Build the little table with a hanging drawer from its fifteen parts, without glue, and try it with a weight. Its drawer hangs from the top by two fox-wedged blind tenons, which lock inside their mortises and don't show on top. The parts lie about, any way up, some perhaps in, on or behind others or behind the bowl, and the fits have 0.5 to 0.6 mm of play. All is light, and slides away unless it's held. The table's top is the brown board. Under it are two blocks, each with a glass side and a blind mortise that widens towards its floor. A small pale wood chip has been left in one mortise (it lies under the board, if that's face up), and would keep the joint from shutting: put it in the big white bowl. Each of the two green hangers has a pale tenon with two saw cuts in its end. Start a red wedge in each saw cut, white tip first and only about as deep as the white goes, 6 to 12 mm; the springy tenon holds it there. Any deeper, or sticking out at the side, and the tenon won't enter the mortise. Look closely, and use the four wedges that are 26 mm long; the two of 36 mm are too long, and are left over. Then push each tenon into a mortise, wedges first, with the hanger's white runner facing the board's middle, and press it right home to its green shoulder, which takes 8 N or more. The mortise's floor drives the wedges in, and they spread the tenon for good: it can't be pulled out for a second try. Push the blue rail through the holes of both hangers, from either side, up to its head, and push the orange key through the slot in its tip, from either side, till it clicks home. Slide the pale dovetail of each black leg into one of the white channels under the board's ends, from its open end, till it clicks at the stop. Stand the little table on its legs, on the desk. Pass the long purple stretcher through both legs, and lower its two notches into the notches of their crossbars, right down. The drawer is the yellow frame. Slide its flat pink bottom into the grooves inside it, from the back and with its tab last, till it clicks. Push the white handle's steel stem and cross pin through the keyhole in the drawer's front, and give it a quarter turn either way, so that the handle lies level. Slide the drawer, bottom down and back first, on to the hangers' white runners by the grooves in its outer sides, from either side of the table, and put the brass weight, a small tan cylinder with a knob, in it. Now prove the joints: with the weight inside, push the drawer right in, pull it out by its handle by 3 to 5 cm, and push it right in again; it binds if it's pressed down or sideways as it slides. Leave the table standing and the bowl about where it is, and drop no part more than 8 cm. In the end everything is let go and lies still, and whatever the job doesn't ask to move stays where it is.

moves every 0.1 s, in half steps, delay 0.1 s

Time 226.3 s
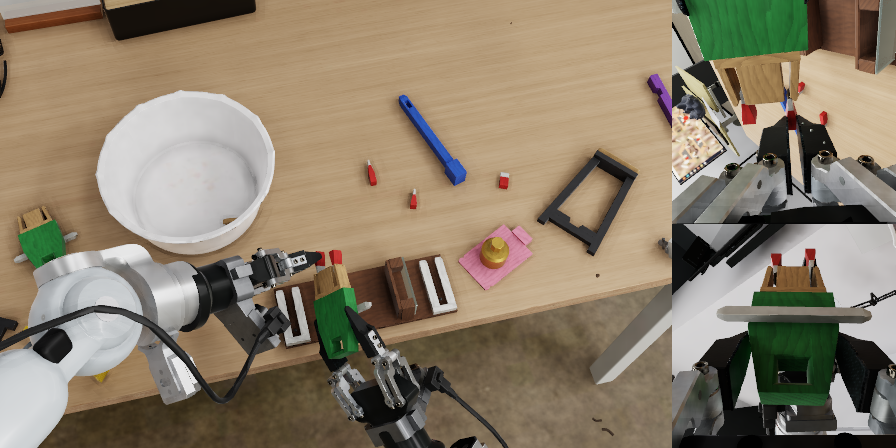C564 R497713331449458575435576498052e609739221 L495716348568556548436577501007e402644237

L503500488
L503502488
L503504488
L502502492
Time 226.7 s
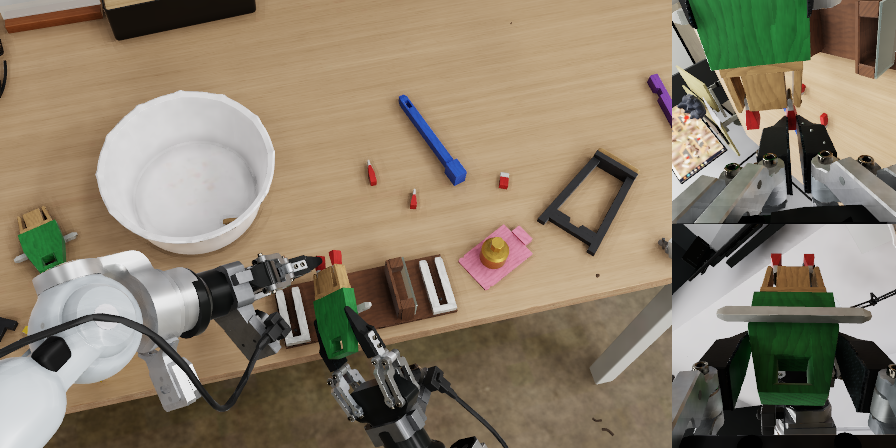C564 R496713331449458575435576498052e609739221 L495716346568556548436577501007e402644236

L501502496
hold
hold
L501502498500500500514
L501502498500500500513
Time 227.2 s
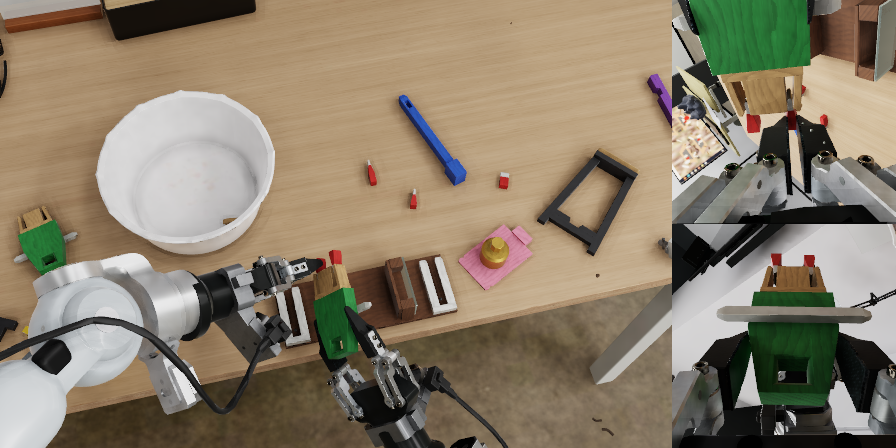C564 R496713331449458575435576498052e609739221 L495716346568556548436577501008e402644236

L500500500500500500510
hold
hold
hold
